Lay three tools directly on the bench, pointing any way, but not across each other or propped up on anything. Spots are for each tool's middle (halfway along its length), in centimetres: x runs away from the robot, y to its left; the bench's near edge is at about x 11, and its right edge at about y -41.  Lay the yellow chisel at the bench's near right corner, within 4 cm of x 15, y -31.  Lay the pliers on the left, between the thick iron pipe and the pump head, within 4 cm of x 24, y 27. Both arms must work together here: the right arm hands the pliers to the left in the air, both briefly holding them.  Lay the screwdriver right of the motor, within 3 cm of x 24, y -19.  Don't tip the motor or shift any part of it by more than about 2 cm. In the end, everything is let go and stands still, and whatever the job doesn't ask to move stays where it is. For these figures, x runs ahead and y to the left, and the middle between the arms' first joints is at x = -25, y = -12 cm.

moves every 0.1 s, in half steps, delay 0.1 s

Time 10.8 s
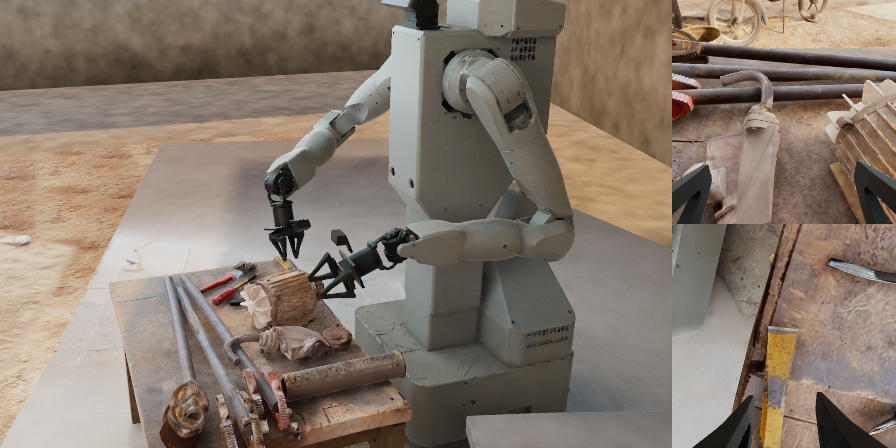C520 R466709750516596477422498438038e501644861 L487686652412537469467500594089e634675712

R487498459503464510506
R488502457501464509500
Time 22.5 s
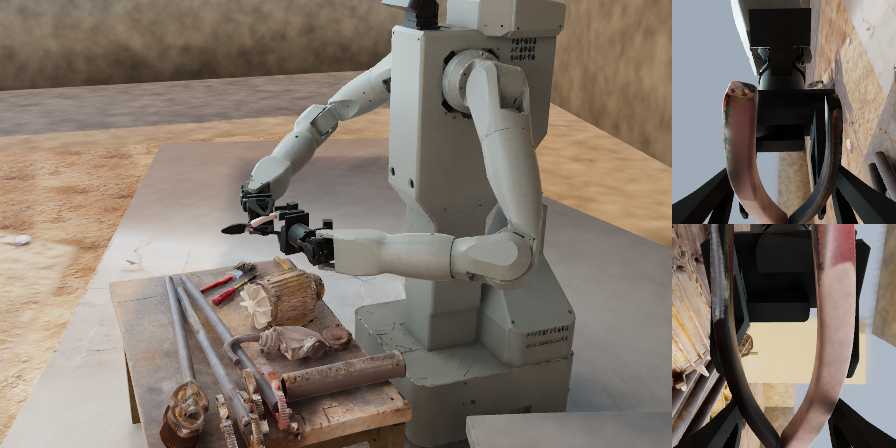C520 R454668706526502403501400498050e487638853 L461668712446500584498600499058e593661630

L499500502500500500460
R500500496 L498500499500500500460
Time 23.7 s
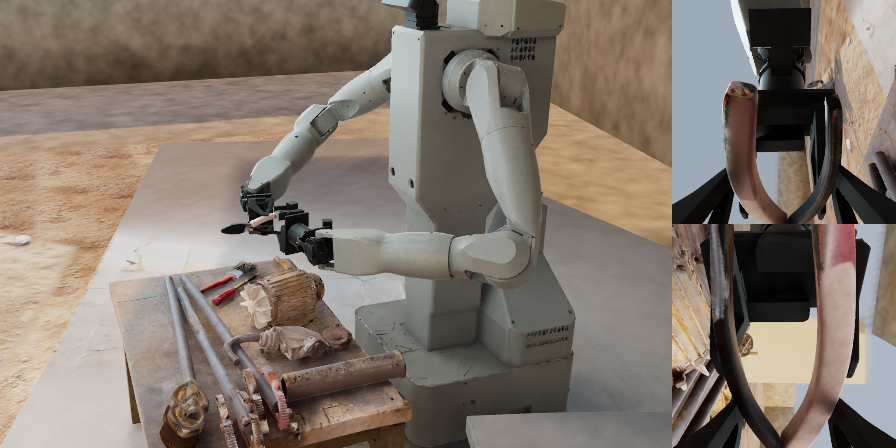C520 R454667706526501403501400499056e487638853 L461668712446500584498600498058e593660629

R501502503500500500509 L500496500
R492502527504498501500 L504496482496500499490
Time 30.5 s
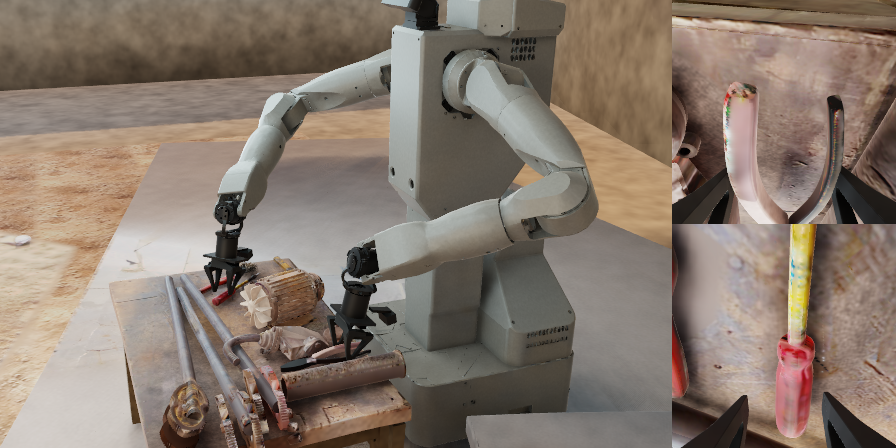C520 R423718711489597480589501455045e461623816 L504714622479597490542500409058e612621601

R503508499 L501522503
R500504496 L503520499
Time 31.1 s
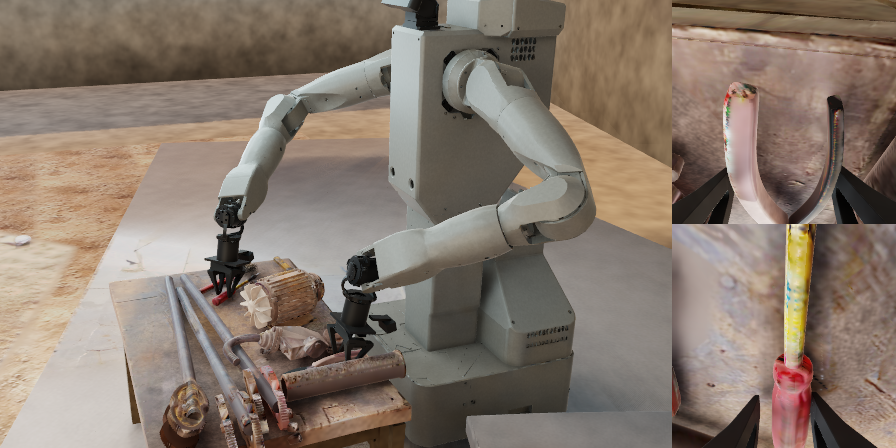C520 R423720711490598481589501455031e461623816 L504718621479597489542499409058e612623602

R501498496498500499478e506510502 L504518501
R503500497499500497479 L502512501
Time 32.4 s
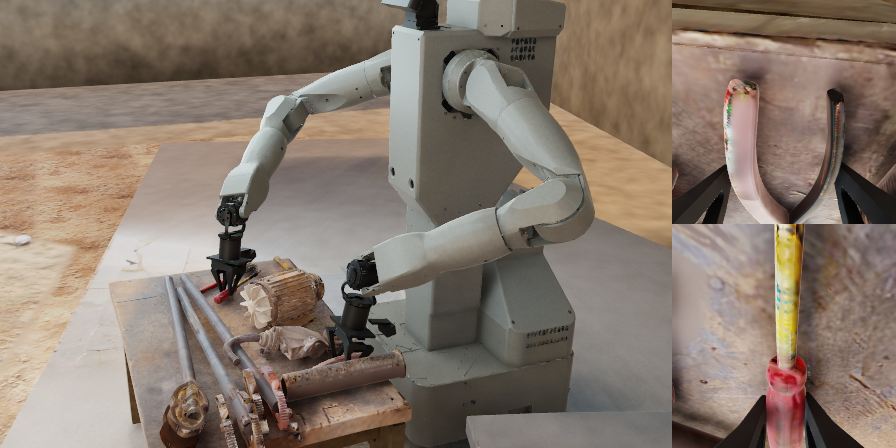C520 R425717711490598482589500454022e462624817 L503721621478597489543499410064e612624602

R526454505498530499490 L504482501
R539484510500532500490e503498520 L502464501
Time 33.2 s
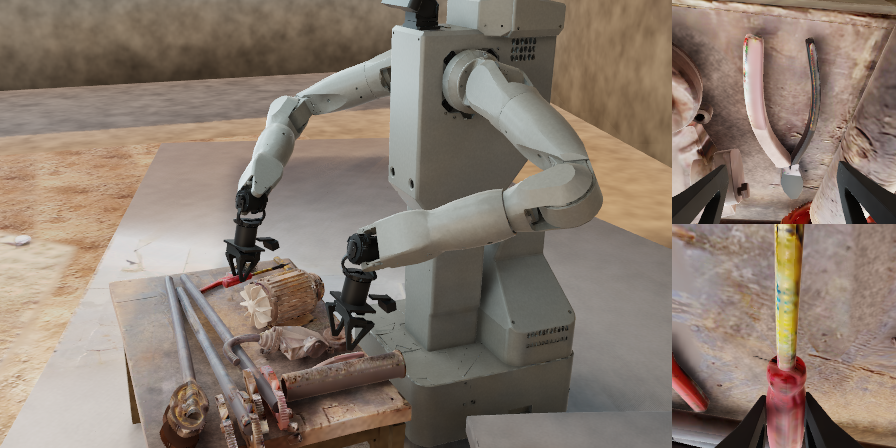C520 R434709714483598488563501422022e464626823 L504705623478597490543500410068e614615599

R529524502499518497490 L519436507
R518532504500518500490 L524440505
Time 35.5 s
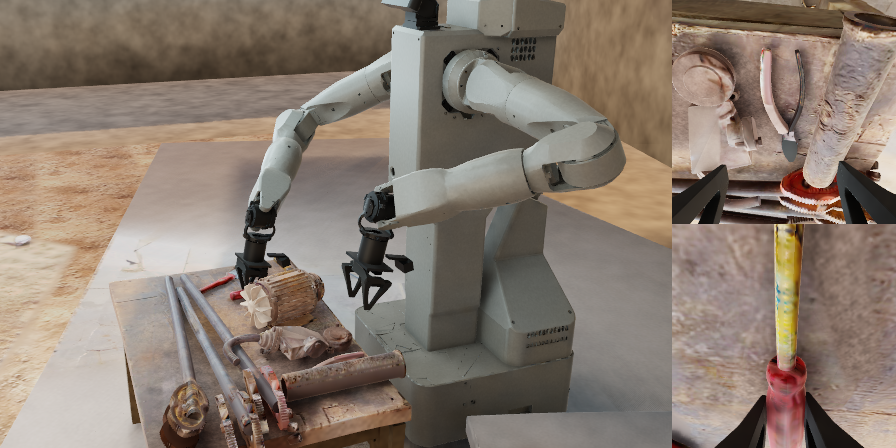C520 R439720714482598490547500412023e469636822 L512683626478597490542500409068e621596595

R499500502500500500522
R499498502500498500508
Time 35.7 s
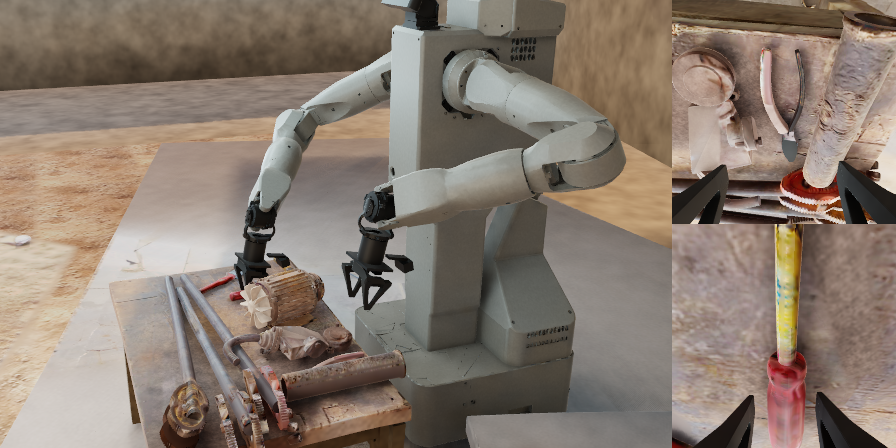C520 R438720714481598490546500411039e469636822 L512683626478597490542500409068e621596595

R501478503
R500456500
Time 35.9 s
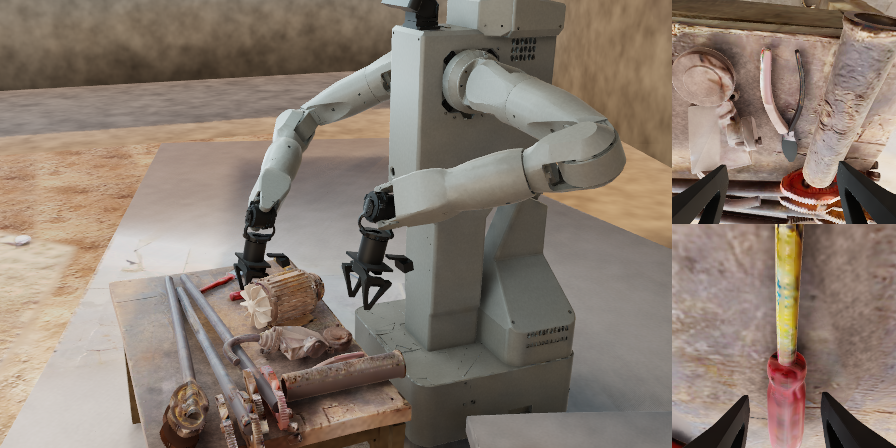C520 R439720714481598490547500412044e469636822 L512683626478597490542500409068e621596595

R499426504
R486400508
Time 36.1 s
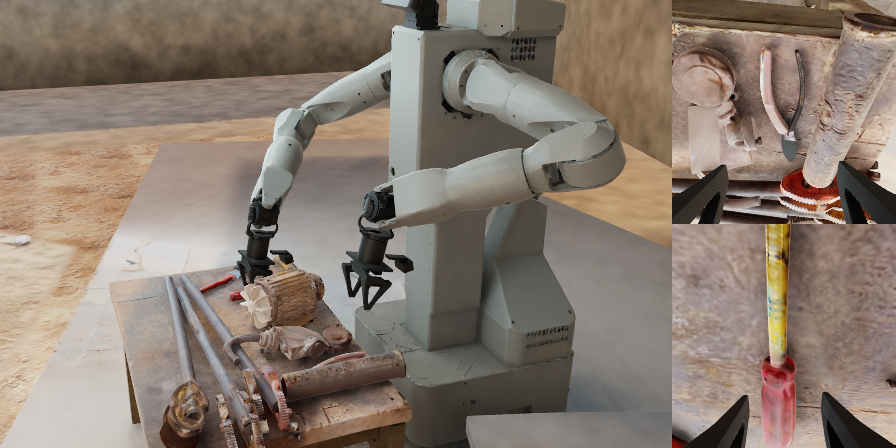C520 R441717715483598491548500412044e469634823 L512683626478597490542500409068e621596595

R478388520
R476394531e492462544
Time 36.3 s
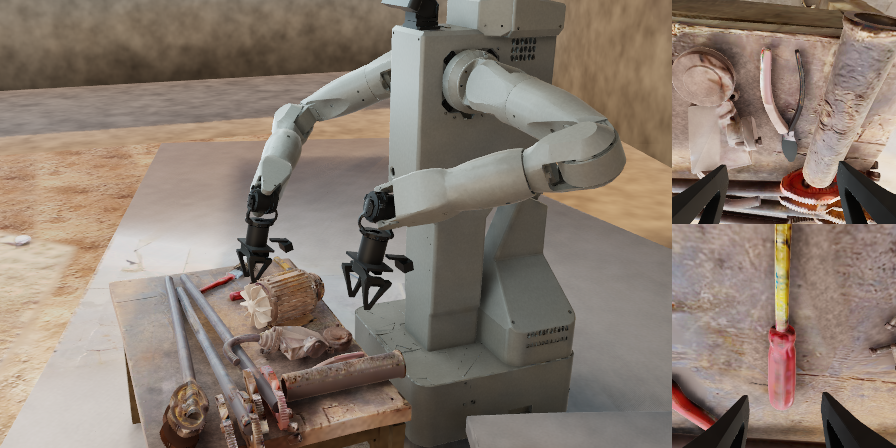C520 R440707715483598490547500412044e468631825 L512683626478597490542500409068e621596595

R480418537e497470542
R483438534
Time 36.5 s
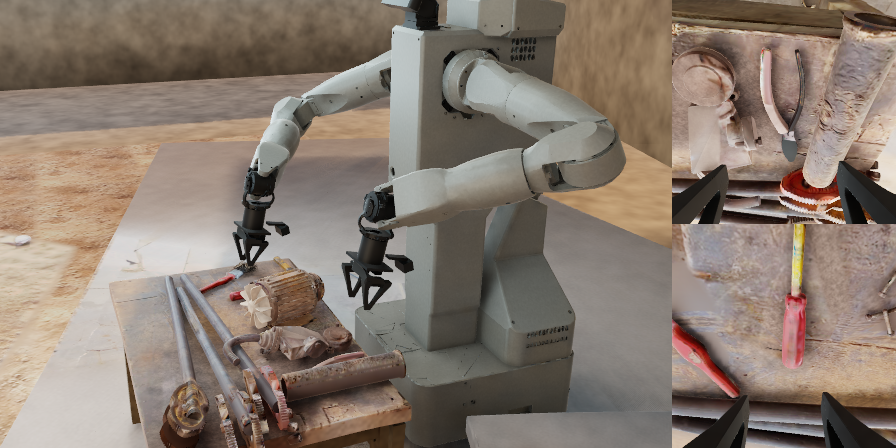C520 R438696718481598490547500412044e467627829 L512683626478597490542500409068e621596595

R496474522
R497488509
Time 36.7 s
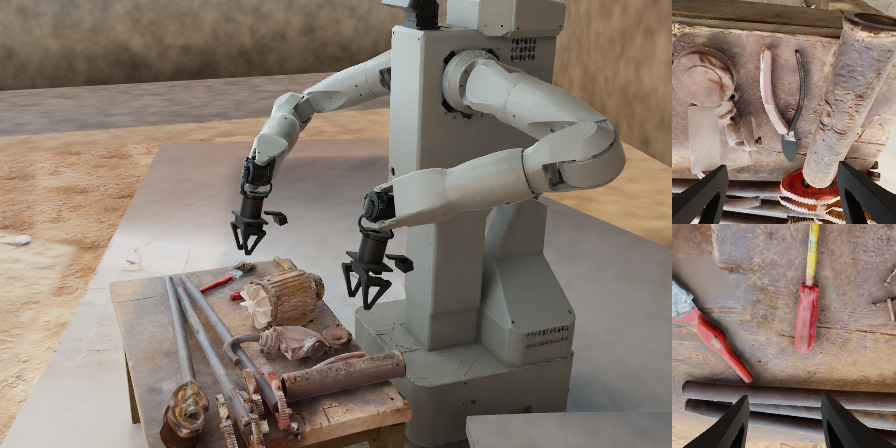C520 R437692721482598490547500412044e466625832 L512683626478597490542500409068e621596595

R497496503
hold
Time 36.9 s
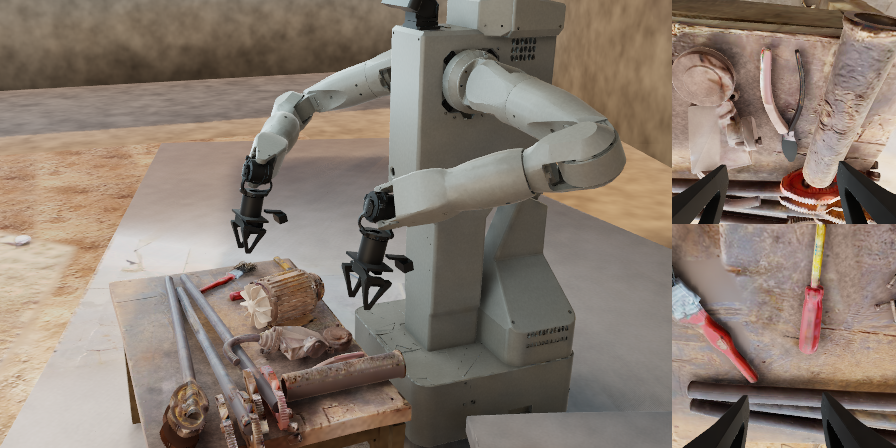C520 R437691722482598490547500412044e467625833 L512683626478597490542500409068e621596595

hold
R498496499
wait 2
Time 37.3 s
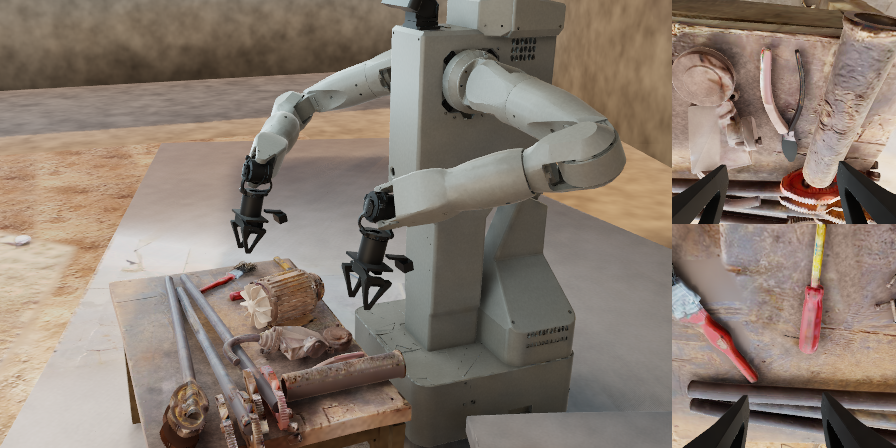C520 R437691722482598490547500412044e467625833 L512683626478597490542500409068e621596595

hold
hold
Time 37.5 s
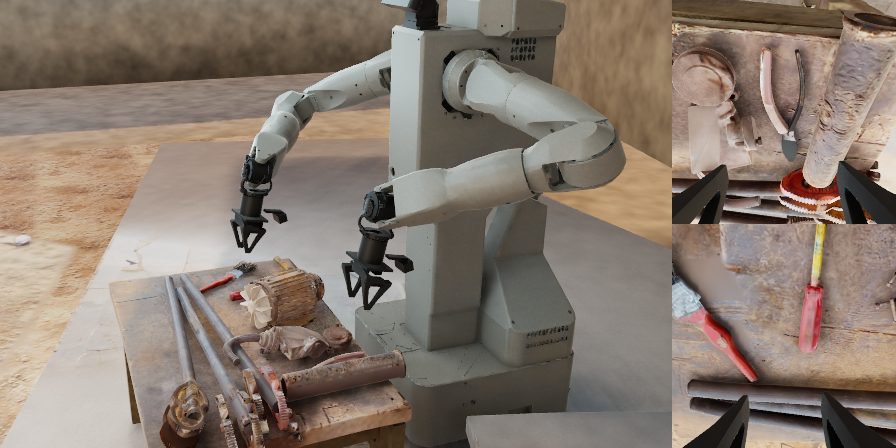C520 R437691722482598490547500412044e467625833 L512683626478597490542500409068e621596595

hold
hold
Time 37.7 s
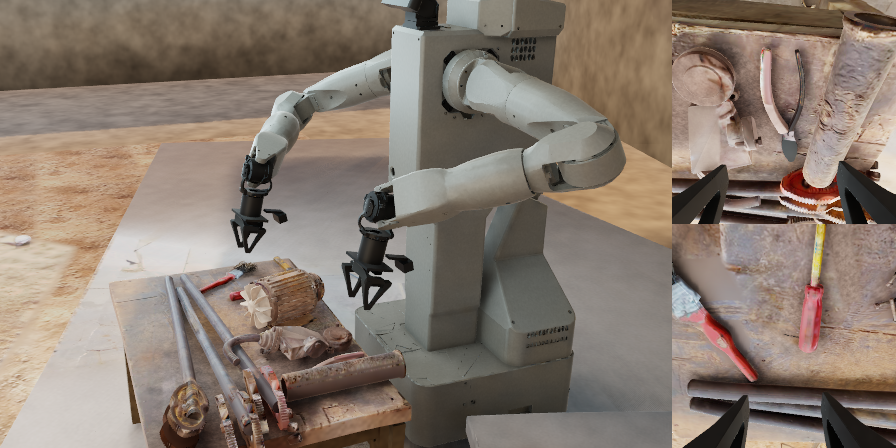C520 R437691722482598490547500412044e467625833 L512683626478597490542500409068e621596595

hold
hold
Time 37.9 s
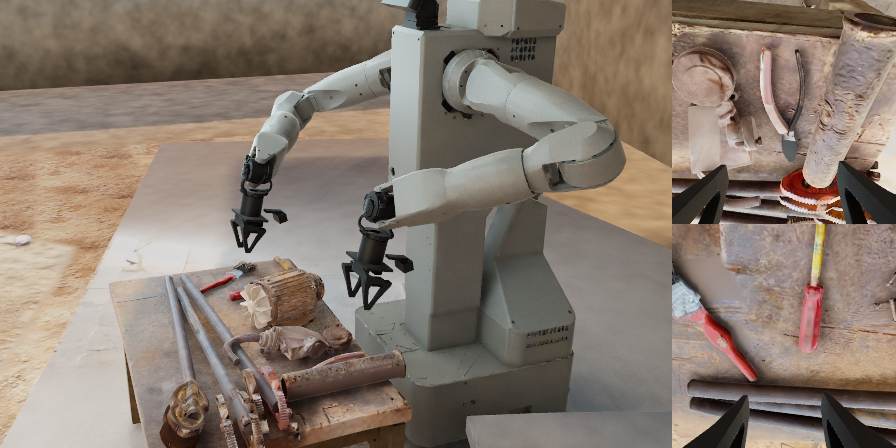C520 R437691722482598490547500412044e466625833 L512683626478597490542500409068e621596595

hold
hold
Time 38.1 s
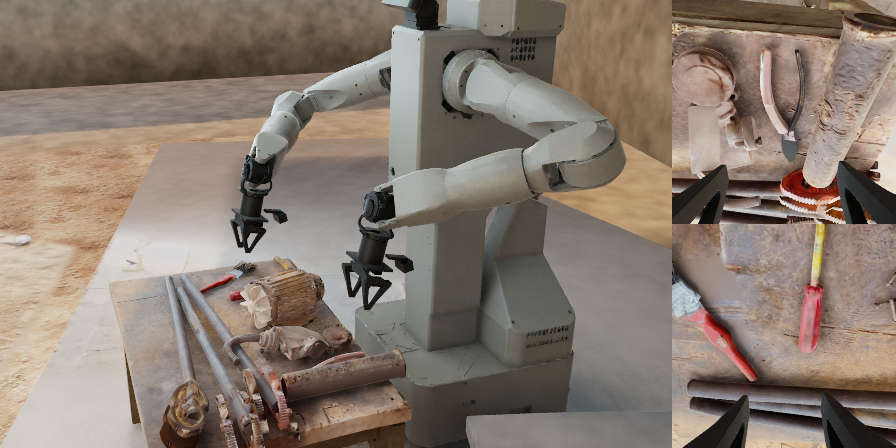C520 R437691722482598490547500412044e466625833 L512683626478597490542500409068e621596595

hold
hold
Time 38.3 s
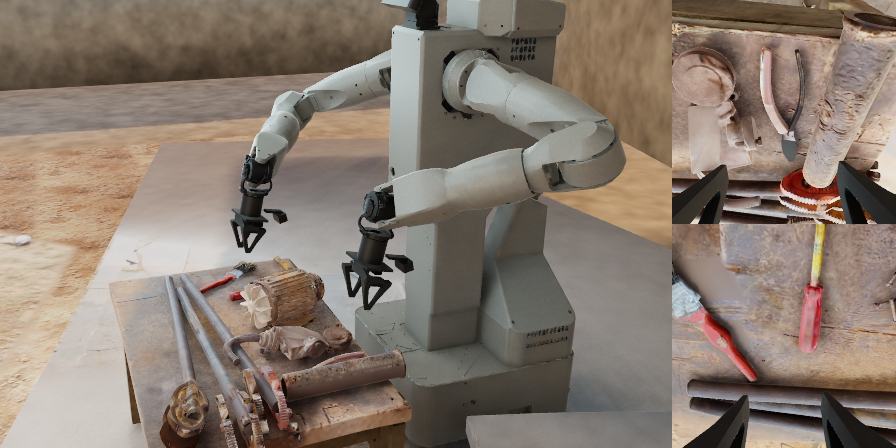C520 R437691722482598490547500412044e466625833 L512683626478597490542500409068e621596595

hold
hold
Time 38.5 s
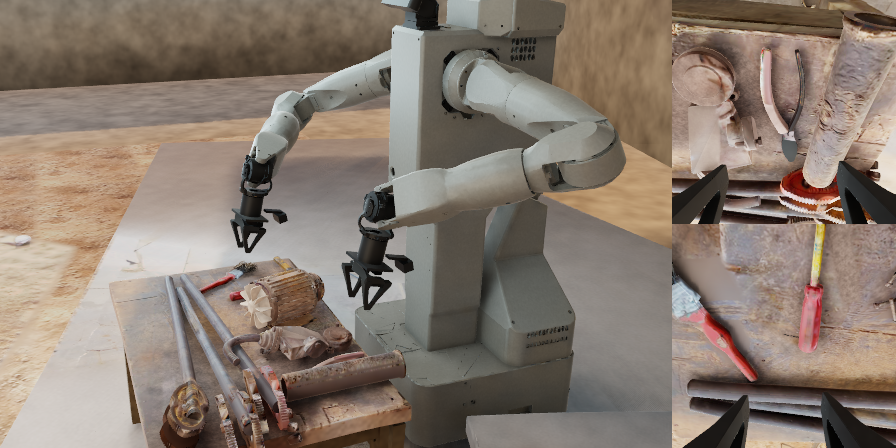C520 R437691722482598490547500412044e466625833 L512683626478597490542500409068e621596595

done
